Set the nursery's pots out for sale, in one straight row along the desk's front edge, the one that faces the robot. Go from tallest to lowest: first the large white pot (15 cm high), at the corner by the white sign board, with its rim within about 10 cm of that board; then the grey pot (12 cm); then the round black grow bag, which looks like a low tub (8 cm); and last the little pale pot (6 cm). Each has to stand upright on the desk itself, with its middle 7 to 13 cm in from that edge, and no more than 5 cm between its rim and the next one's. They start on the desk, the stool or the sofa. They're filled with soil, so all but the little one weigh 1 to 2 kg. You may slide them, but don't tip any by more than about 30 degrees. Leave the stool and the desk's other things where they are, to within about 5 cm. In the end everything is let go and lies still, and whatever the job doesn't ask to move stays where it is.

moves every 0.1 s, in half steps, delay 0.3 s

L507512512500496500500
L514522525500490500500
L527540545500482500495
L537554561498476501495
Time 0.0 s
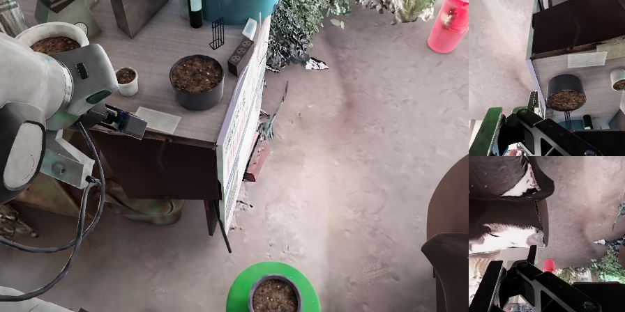C558 R628635279519587546408499539088e556595146 L450636355518587546407499537088e408593211

L542562567498474501495
L542566574496472501500
L541564576496470501500
L542564578496470501500
L543560580497470499493
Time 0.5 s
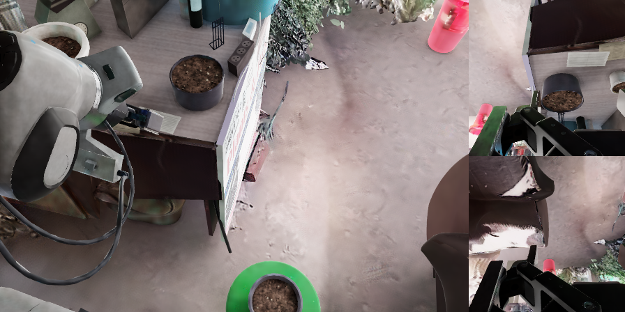C558 R628635279519587546408499539088e556595146 L456644363513587548404500527083e413586218

L543556582497470499493
L544556584497470499493
L545556585498470501500
L545556585498470501500
L546556587498470501500
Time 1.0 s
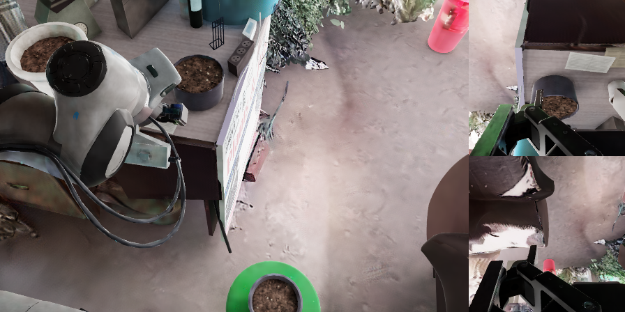C558 R628635279519587546408499539088e556595146 L463657374505587548400501509076e425575234

L547556587498470501492
L548556588500472500492
L548556588500472500493
L550558588501472497500
L551558590500472496500
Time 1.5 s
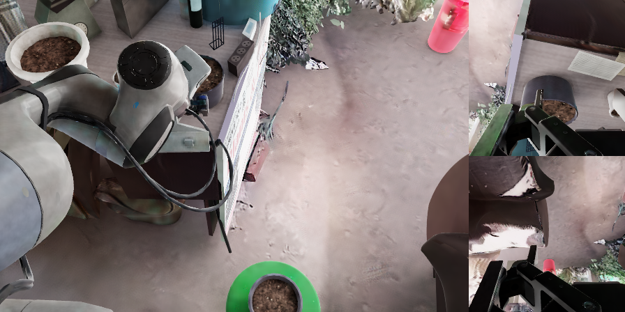C558 R628635279519587546408499539088e556595146 L470668386495588547400499491069e436569254

L553558589500472496500
L549556586498474494493
L546550578498476494493
L541542570499480496493
L533534560499482496500
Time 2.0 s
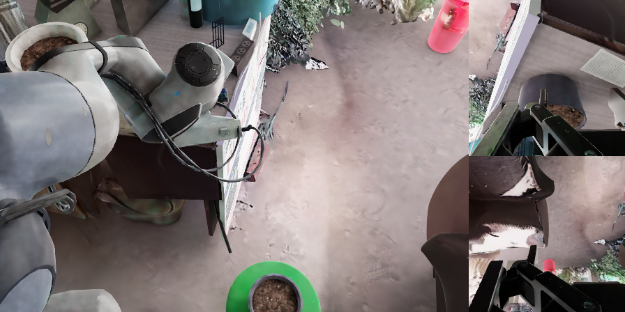C558 R628635279519587546408499539088e556595146 L477680399486587547403499474068e439569276

L529526551499486498500
L524516538500490500500
L521510532501492502500
L517506528503492501500
L515506526503492503500
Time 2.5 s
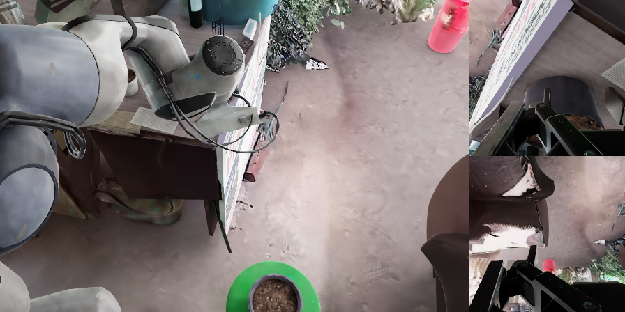C558 R628635279519587546408499539088e556595146 L482687407484589543407501464061e435572294

L513506527503492503500
L513508527503492501500
L513510527503492501500
L510506524503494501500
L507504519
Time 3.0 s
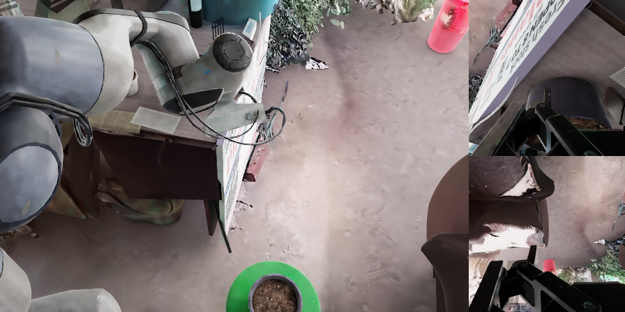C558 R628635279519587546408499539088e556595146 L484689410483589542408501461061e434574300

L507500517
L503496514
L503494514
L503494512
L504496511
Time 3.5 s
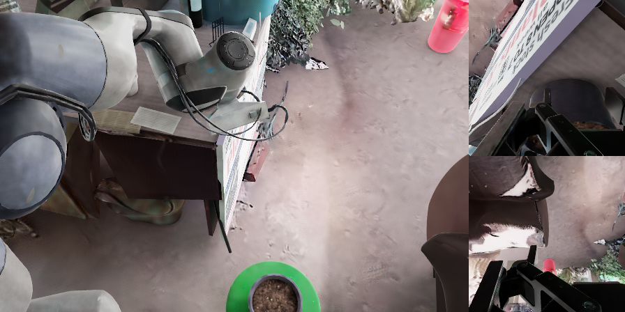C558 R628635279519587546408499539088e556595146 L485691411483589542408501460061e434575303

L503500507
L501502504
hold
hold
hold
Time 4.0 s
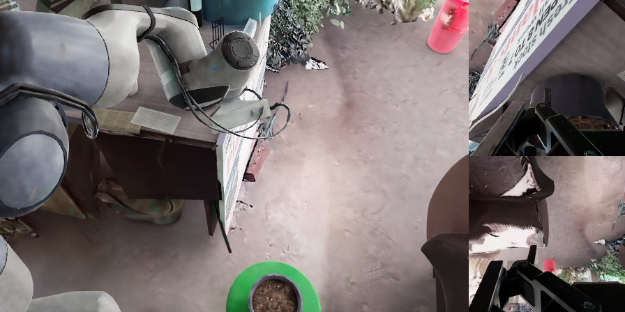C558 R628635279519587546408499539088e556595146 L486690413481588543409501459061e434576303

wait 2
L499508503
L496518506
L491540514
L489560522
L491564525499502498500
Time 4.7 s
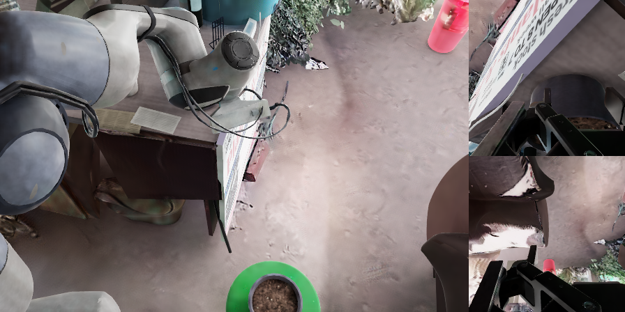C558 R628635279519587546408499539088e556595146 L485690413481588543409500459061e434577305

L495558530
L499542530498504494500
L499528530
L499512530
L499504530
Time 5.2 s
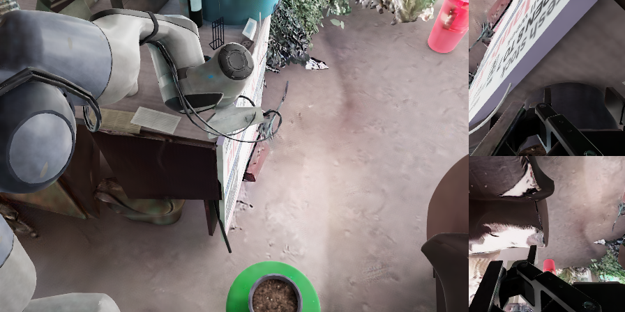C558 R628635279519587546408499539088e556595146 L482700417479588543409499459061e433580311

L499496530
L495490532
L488488539
L483484543
L477484555
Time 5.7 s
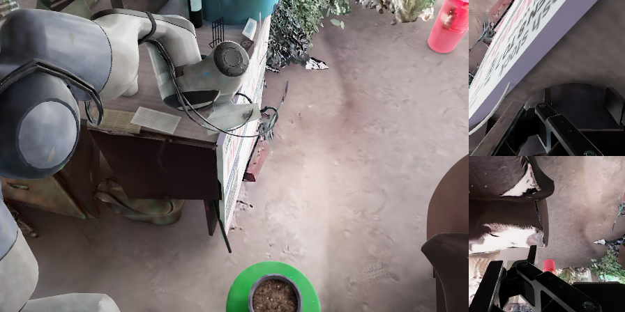C558 R628635279519587546408499539088e556595146 L481702421481588543409500458061e432583315

L473486562
L470488570
L469490573
L469490575
L469490575
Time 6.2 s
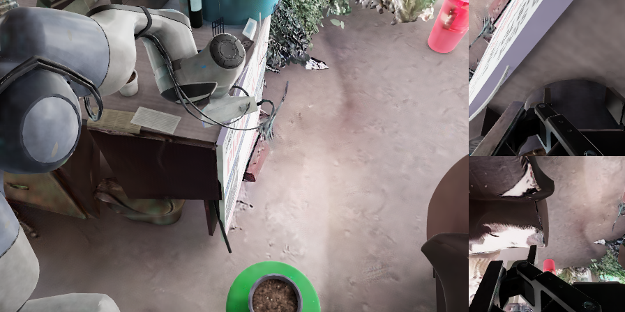C558 R628635279519587546408499539088e556595146 L478701427481588544409500459062e431585317

L469490575
L468492575
L469492573
L471492568
L477492555
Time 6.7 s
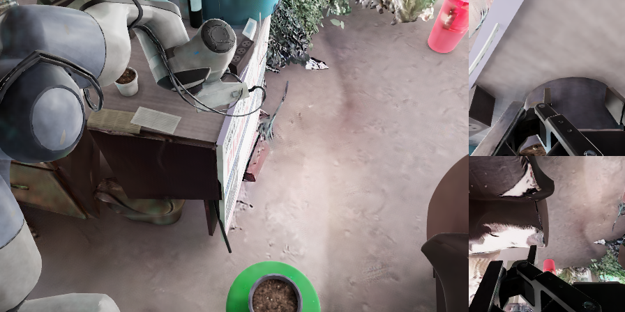C558 R628635279519587546408499539088e556595146 L474700438480587544409500459062e430589322

L478492548
L481492540
L482492537
L486492529
L485492527
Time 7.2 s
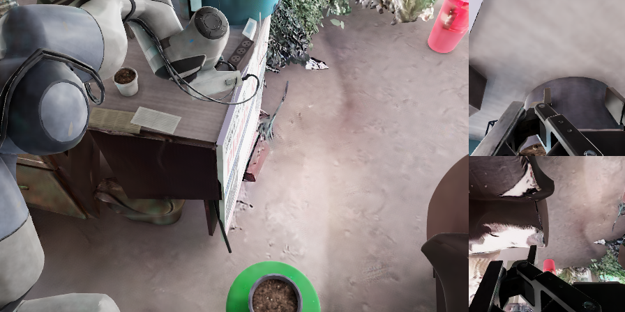C558 R628635279519587546408499539088e556595146 L470700447480587544409500459062e429593327

L485492527
L486492529
L486492525
L486494525
L488494524
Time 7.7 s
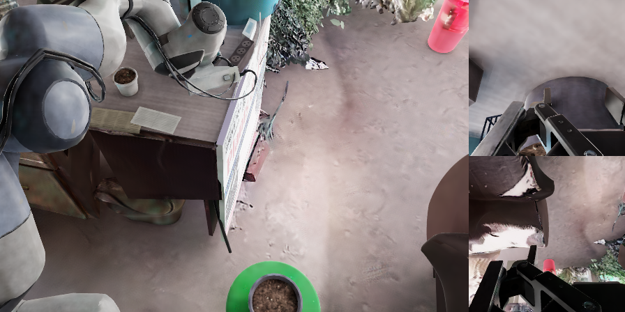C558 R628635279519587546408499539088e556595146 L469700450480587544409500459062e428595328

L488494520
L490492517
L491492514
L493492514
L492492512
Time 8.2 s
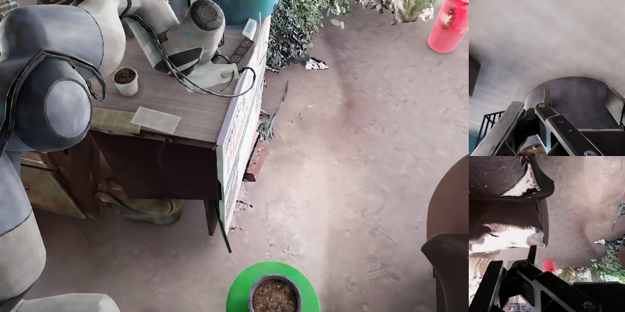C558 R628635279519587546408499539088e556595146 L468700452480587544409500459062e428596329

L492492512
L492494512
L495494509
L496496506
L497496503
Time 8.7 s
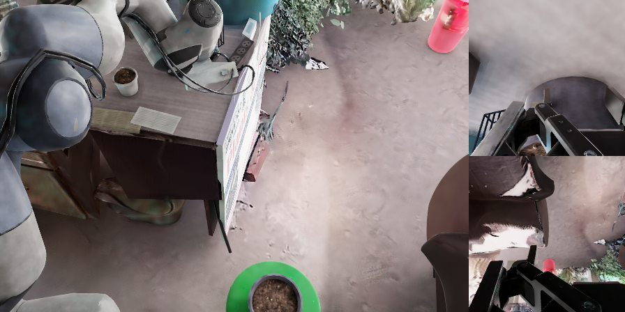C558 R628635279519587546408499539088e556595146 L468700453481588543409500459062e428596329

hold
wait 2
L499482492497500499507
L498466484497500499507
L478436461496500500523
L460410436493500499517
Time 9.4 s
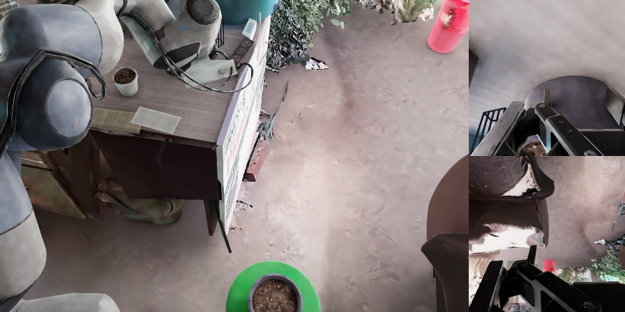C558 R628635279519587546408499539088e556595146 L467699453481589543409500459062e427596329

L435408425494500500519
L418420414494500502507
L409440407493498503500
L439468417493500503500
L443482422494500500500
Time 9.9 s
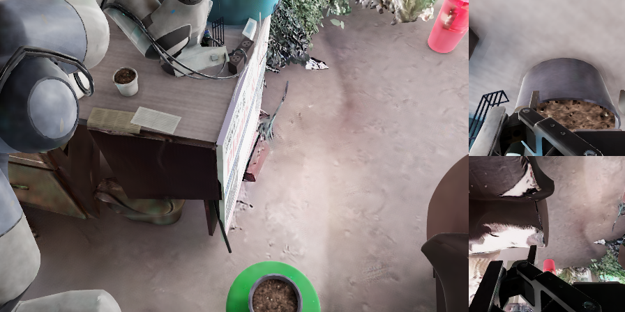C558 R628635279519587546408499539088e556595146 L460687452484590541409503459087e425591324

L444488425
L434488425496500500500
L446490433
L444488434496500501500
L451488436
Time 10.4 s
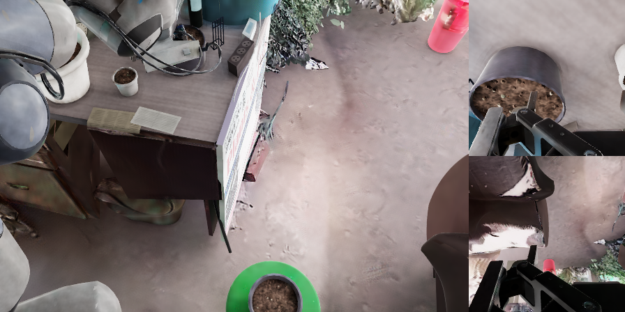C558 R628635279519587546408499539088e556595146 L446682445484591538409501459088e421583315

L456490438496500500500
L459490441
L467492444
L479496448
L486498449
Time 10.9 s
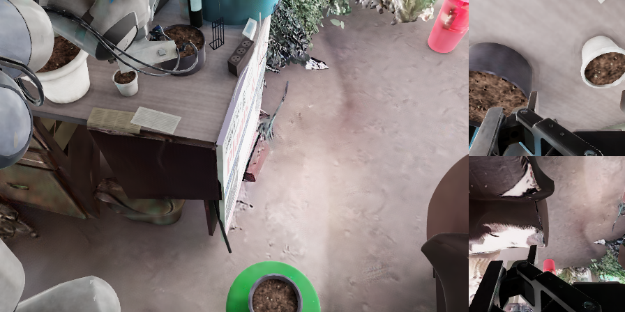C558 R628635279519587546408499539088e556595146 L434680441485592536409501458088e419580310

L492498452496500501500
L492498454
L490496454
L489498455
L490498452
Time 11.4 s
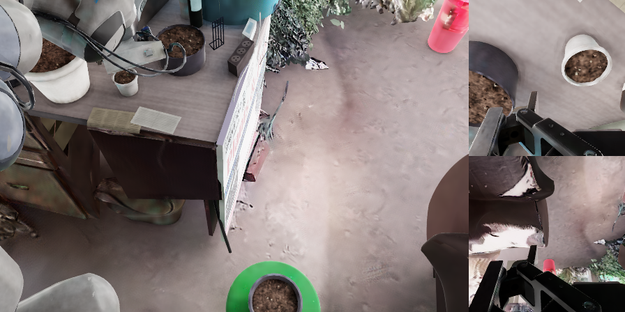C558 R628635279519587546408499539088e556595146 L429679439485592535409501459088e418578307

L495498455
L502498456
L505498459
L508500460
L509500462
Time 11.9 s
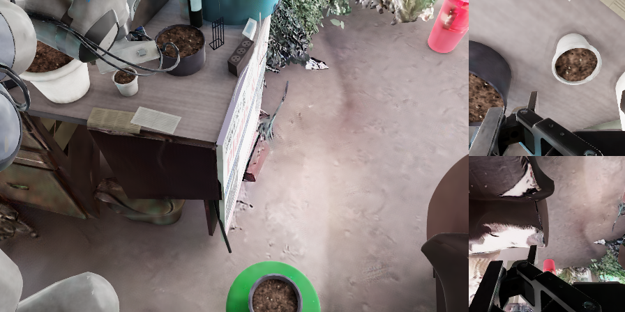C558 R628635279519587546408499539088e556595146 L426679438485593535409501458088e418578306

L507502463
L505504468
L501506476
L501508487
L501506497
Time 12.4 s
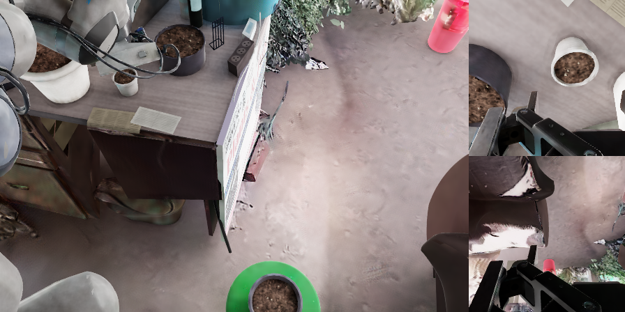C558 R628635279519587546408499539088e556595146 L427678435485593535409501459088e419576304

L501504504
L501502508
L501502508
L501502508
L503502507
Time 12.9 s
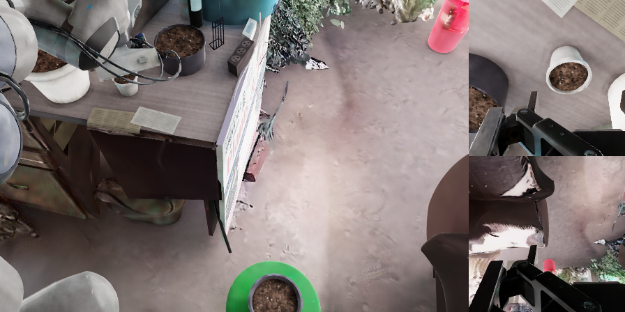C558 R628635279519587546408499539088e556595146 L427678432484593534409500459088e420575302

L503502507
L503502507
L503502507
L503502507
L503502507
L503504507
L502504506
L501504504
L501502502
L503500501
hold
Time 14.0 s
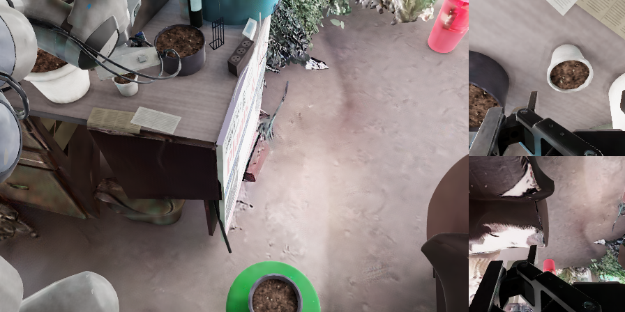C558 R628635279519587546408499539088e556595146 L427678433485593534409500458088e420575302

hold
hold
L497500497
L495500498
L495500498
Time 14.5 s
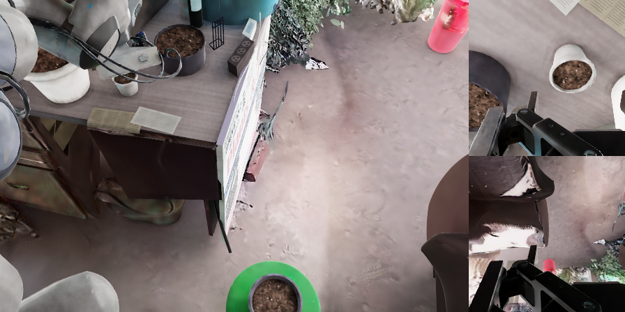C558 R628635279519587546408499539088e556595146 L427678433485593534409501458088e420576303

L491520504
L488540507
L483564516
L483580522
L486580529
L490574534
L491564536
L492552533
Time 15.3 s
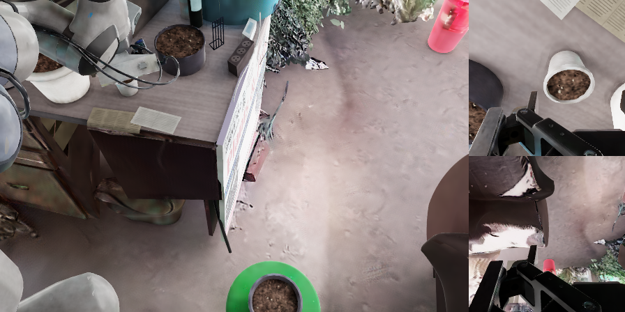C558 R628635279519587546408499539088e556595146 L425688434484593533409500458088e418579307

L494534528
L496522523
L497512519
L497506514505502502492
L498502512505502502492
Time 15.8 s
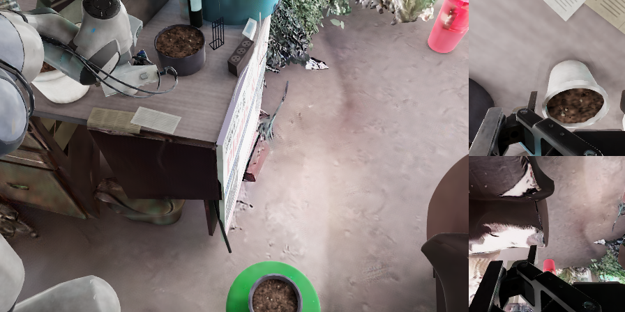C558 R628635279519587546408499539088e556595146 L423698438485594532409500458088e415583314

L499500509505502502492
L499500509
L499500509
L499502507
L500502504
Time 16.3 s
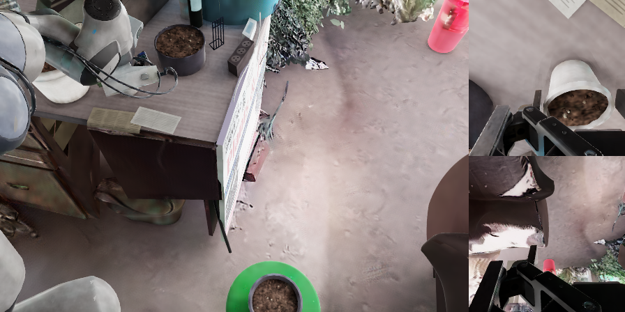C558 R628635279519587546408499539088e556595146 L423699439485593533409500458080e414584315

hold
hold
hold
L500498500500500500487
L500498500500500500487
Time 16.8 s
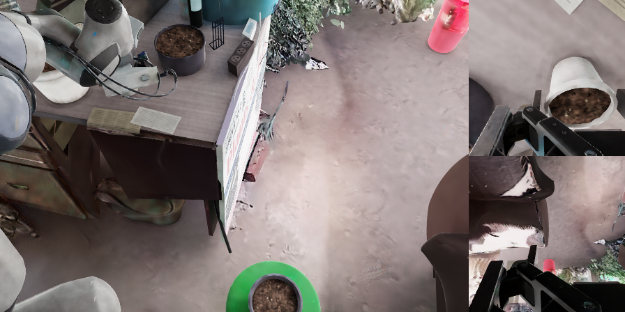C558 R628635279519587546408499539088e556595146 L423699439485593534409500458080e414585316

L500500500500500500487
hold
hold
hold
hold
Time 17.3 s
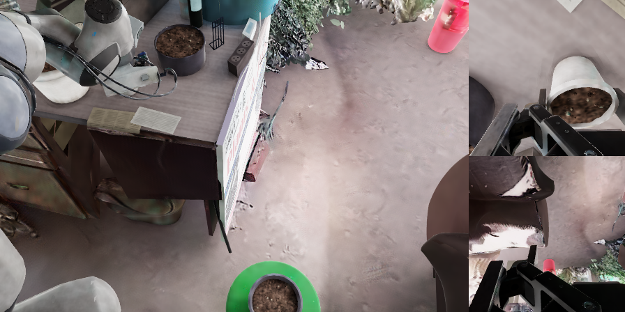C558 R628635279519587546408499539088e556595146 L423699440485593535409500458071e414585316

hold
hold
hold
L499500498500500500460
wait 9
L499498498
L499488498
L499478498
L499468498
L499460498
L499460498
L500464496
L501470493
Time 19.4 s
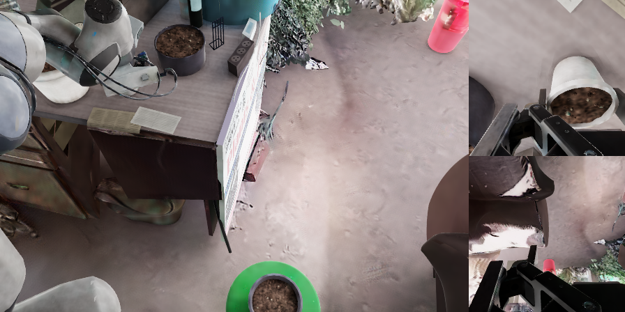C558 R628635279519587546408499539088e556595146 L423698440484592535409500458071e414585316

L501474491
L503476490
L503478490
L501478491
L499484492
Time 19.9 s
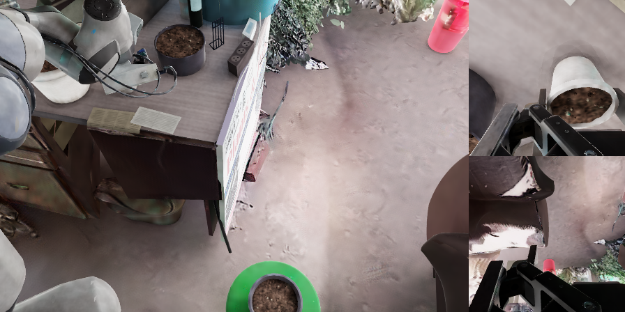C558 R628635279519587546408499539088e556595146 L423697441484592536409501458071e415584315

L498492494
L500500494
L500506496
L502508495
L501506497
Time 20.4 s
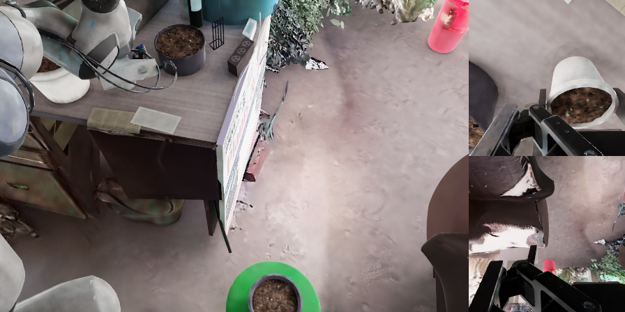C558 R628635279519587546408499539088e556595146 L423693440484592535409500458071e415583313

hold
hold
hold
hold
hold
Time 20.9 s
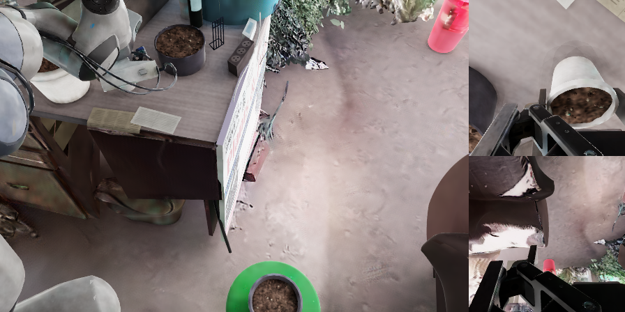C558 R628635279519587546408499539088e556595146 L423694439484593534409500458071e415583313

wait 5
L498502512500498500490
L497502520500496500490
L493502548500490500490
L491502575500484500490
L491506601497478499490
L495514618497476499490
L500520603497480497490
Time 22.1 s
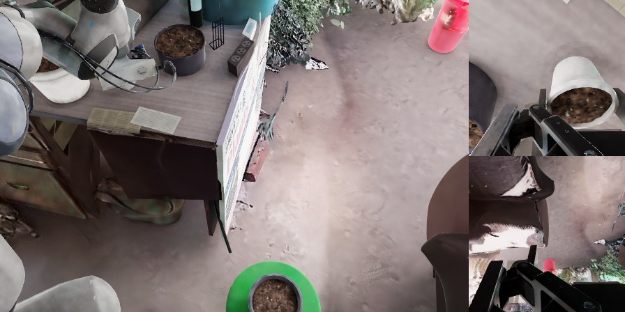C558 R628635279519587546408499539088e556595146 L421692442484592535410500457071e415584315

L499526601497480499490
L497526596497480499490
L496522577497482499490
L495520575499484498490
L496520571500484500490
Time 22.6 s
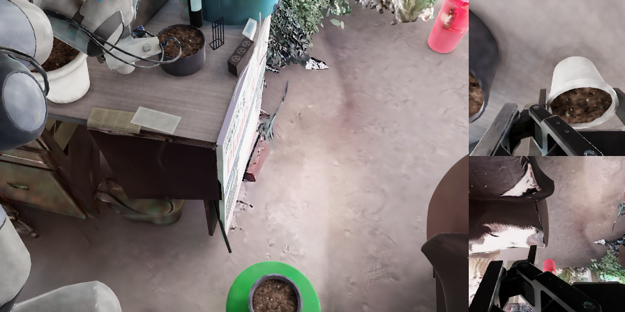C558 R628635279519587546408499539088e556595146 L420692456481593532414500448071e416592324

L495520562498486501490
L497524557498486501490
L499528552498488501490
L499528546498488501490
L498528538498490501490
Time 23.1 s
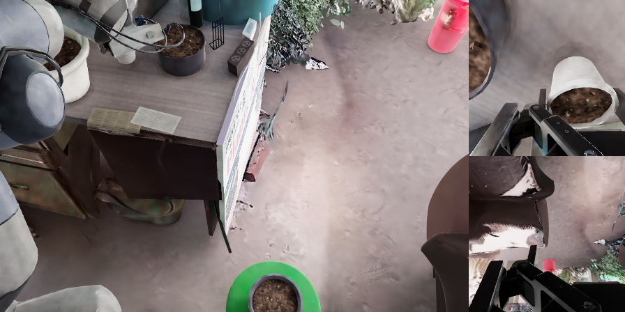C558 R628635279519587546408499539088e556595146 L419692466479593532418501443071e417600331

L498530529498490501490
L499532524498492501490
L499532520498492501490
L500530517498492501490
L500530515499492503490
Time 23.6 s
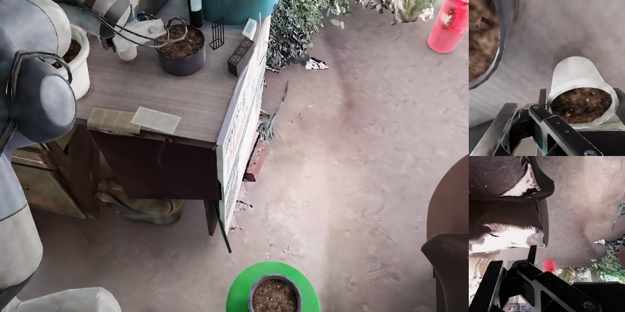C558 R628635279519587546408499539088e556595146 L419694470479593531419501442071e417605335

L499528513499492503490
L501526513499494503490
L501522513499494503490
L500520515499494503490
L500518515499494503490
